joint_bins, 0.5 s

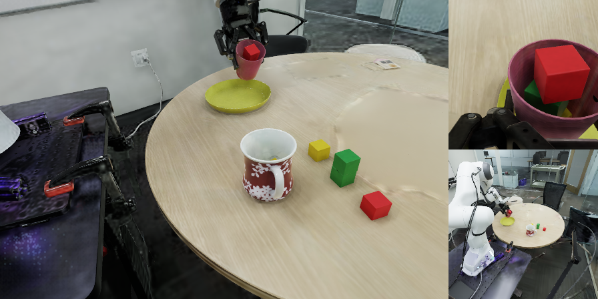R joints 34 47 -6 -97 -33 122 -41, 571 180 97, 1 -58 -81, -100 -2 0, 68. Camera 306 -496 375, 20 77 -61, 95 -31 -9

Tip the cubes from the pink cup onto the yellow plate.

111 118 151 113 154 163 115 82
